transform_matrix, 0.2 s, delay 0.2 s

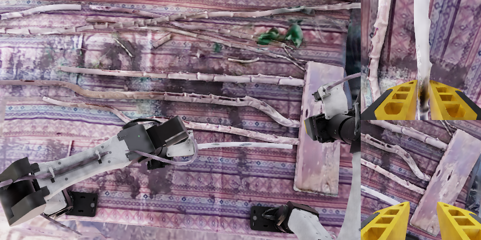R 260 -353 224, 35 13 -93, 36 -93 1, 35. L 166 34 100, 4 -22 -98, -97 -23 1, 13. Camera 52 -17 1045, 22 2 -98, 8 -100 0
right matrix: 0.862 0.364 0.352 0.260 0.339 -0.931 0.132 -0.353 0.376 0.006 -0.927 0.224; gripper: 0.035
left matrix: 0.225 -0.973 0.041 0.166 -0.949 -0.229 -0.216 0.034 0.220 0.010 -0.975 0.100; gripper: 0.013

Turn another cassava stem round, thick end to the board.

right matrix: 0.863 0.364 0.352 0.260 0.339 -0.931 0.132 -0.353 0.376 0.005 -0.927 0.224
left matrix: 0.195 -0.979 0.051 0.168 -0.939 -0.202 -0.279 0.023 0.284 0.007 -0.959 0.124; gripper: 0.000
